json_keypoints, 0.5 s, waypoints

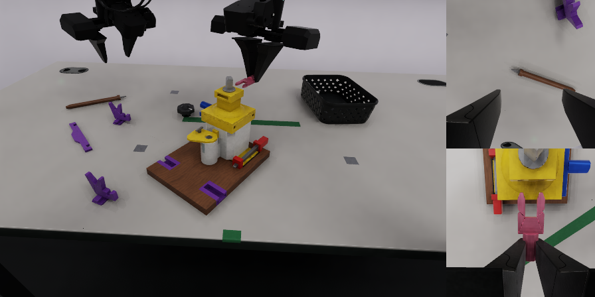R 336 -48 144, -10 8 -99, 61 80 0, 12. L 461 266 138, 16 21 -97, -81 59 -1, 58. Camera -110 -2 301, 80 2 -60, 4 -100 2
{"right": {"points": [347.5, -57.5, 262.6, 325.7, -61.1, 143.6, 345.4, -35.4, 143.6]}, "left": {"points": [441.7, 240.7, 253.5, 429.3, 288.5, 137.5, 492.1, 242.7, 137.9]}}

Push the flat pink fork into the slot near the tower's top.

{"right": {"points": [343.7, -53.3, 256.9, 325.9, -52.1, 137.9, 338.1, -36.3, 137.9]}, "left": {"points": [441.7, 240.7, 253.6, 429.2, 288.4, 137.5, 492.3, 242.7, 138.0]}}
